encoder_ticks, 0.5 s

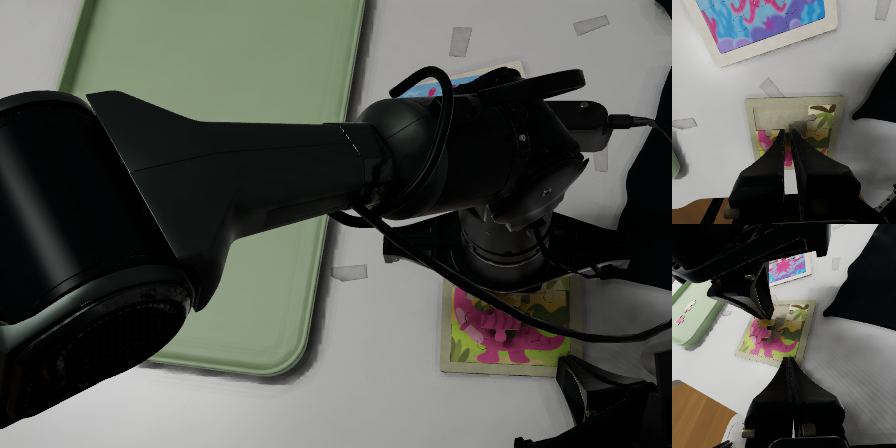R joints 87 126 -13 45 -64 41, 155 -69 15, 66 46 -59, 29 -89 -36, 0. L joints -55 124 -78 1 48 -56, 224 -18 27, 0 0 -100, -1 -100 0, 6. Camera 1 0 709, 36 15 -92, 6 -99 -14
3035,3478,1906,2564,1321,2519,0,1425,3461,1163,2061,2591,1416,6

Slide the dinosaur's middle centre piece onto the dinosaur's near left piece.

3032,3469,1904,2563,1344,2507,0,1400,3401,1304,2064,2505,1389,1
